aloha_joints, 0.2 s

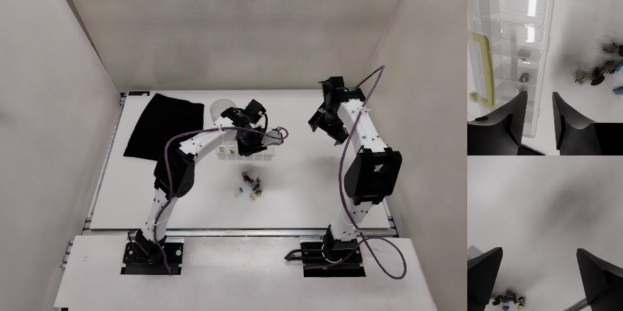R joints 2 106 100 -68 17 44, 388 -316 166, 29 -29 -91, -70 -71 1, 86. L joints -41 127 115 -56 8 43, 370 -29 98, 19 -35 -92, -98 -8 -17, 31. Camera -183 23 954, 52 1 -85, 0 -100 -1
[-0.723, 2.211, 2.008, -0.983, 0.144, 0.759, 0.36, 0.043, 1.849, 1.750, -1.189, 0.303, 0.770, 1.00]

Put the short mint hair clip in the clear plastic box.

[-0.808, 1.937, 1.671, -0.891, 0.084, 0.413, 0.37, 0.043, 1.849, 1.750, -1.189, 0.303, 0.770, 0.99]
